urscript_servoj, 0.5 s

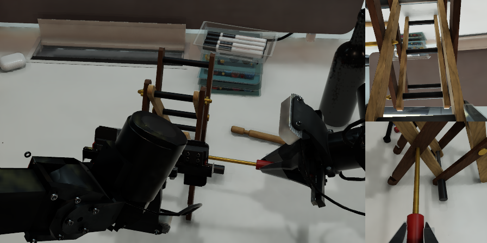R joints 0 117 86 -42 -58 -77, 428 -148 106, 13 85 -51, 99 -12 5, 16. L joints -50 99 66 -1 -38 158, 396 17 174, 88 -9 -47, 10 100 0, 80. Camera -28 -56 625, 72 7 -69, 10 -100 0
servoj([-0.0076, 2.0456, 1.4993, -0.7345, -1.0112, -1.3390]) # right
rq_move(209) # right
servoj([-0.8724, 1.7300, 1.1566, -0.0259, -0.6704, 2.7596]) # left
rq_move(23) # left

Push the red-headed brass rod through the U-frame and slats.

servoj([0.0262, 2.0572, 1.5119, -0.7139, -1.0105, -1.2896]) # right
rq_move(255) # right
servoj([-0.8758, 1.7329, 1.1620, -0.0266, -0.6652, 2.7598]) # left
rq_move(144) # left
